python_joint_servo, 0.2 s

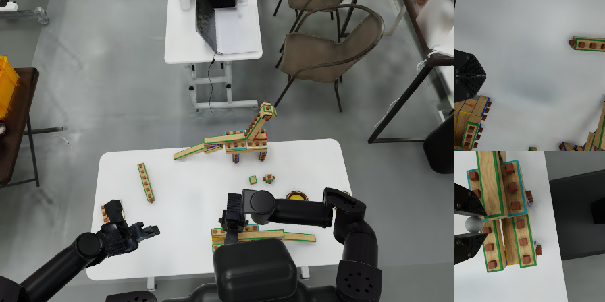R joints -56 -26 87 -106 36 -1 87, 301 9 201, -1 1 -100, 17 99 0, 23. L joints -73 94 -106 -123 134 22 25, 308 297 232, 27 -36 -89, 31 -84 44, 0. Camera 7 38 1464, 45 -2 -89, -7 -100 -1
right.servo_j([-0.979, -0.456, 1.514, -1.848, 0.637, -0.017, 1.511])
right.gripper.move(0.023)
left.servo_j([-1.267, 1.648, -1.851, -2.140, 2.330, 0.381, 0.430])
left.gripper.move(0.000)

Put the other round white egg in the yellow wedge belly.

right.servo_j([-1.006, -0.398, 1.557, -1.818, 0.627, -0.047, 1.499])
right.gripper.move(0.017)
